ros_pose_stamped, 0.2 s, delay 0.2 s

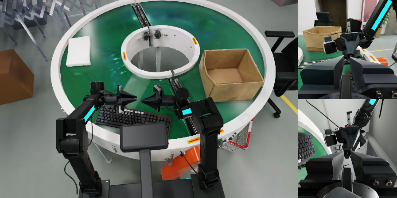R 365 4 211, 2 100 7, 12 -8 99, 14. L 374 54 225, 3 -99 -12, -100 -3 1, 10. Camera -143 -8 961, 57 -1 -82, -6 -100 -3
right_pose: {position: {x: 0.3654, y: 0.0043, z: 0.2106}, orientation: {x: -0.047, y: -0.679, z: -0.732, w: 0.036}}
right_gripper: {position: 0.0141}
left_pose: {position: {x: 0.3738, y: 0.0538, z: 0.2247}, orientation: {x: 0.539, y: -0.518, z: 0.473, w: 0.466}}
left_gripper: {position: 0.0102}

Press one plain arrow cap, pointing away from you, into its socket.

right_pose: {position: {x: 0.3532, y: -0.0056, z: 0.1774}, orientation: {x: -0.144, y: -0.736, z: -0.661, w: 0.015}}
right_gripper: {position: 0.0106}
left_pose: {position: {x: 0.3982, y: 0.0841, z: 0.1876}, orientation: {x: 0.463, y: -0.698, z: 0.505, w: 0.208}}
left_gripper: {position: 0.0093}
